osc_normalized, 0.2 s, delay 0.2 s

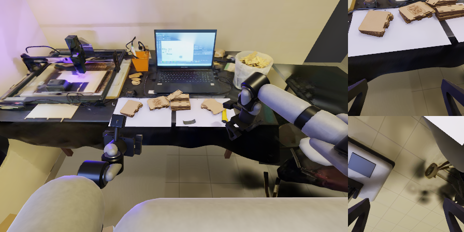R 503 -209 66, -1 1 -100, 51 -86 -1, 89. L 466 232 99, 85 -15 -50, -17 -99 0, 89. Base. Camera 63 60 624, 70 0 -72, 0 -100 0

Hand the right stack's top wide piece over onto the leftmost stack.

[0.000, 0.000, 0.000, 0.000, 0.000, 0.000, -0.98, 0.000, 0.000, 0.000, 0.000, 0.000, 0.000, -0.98, 0.062, 0.010, 0.000]
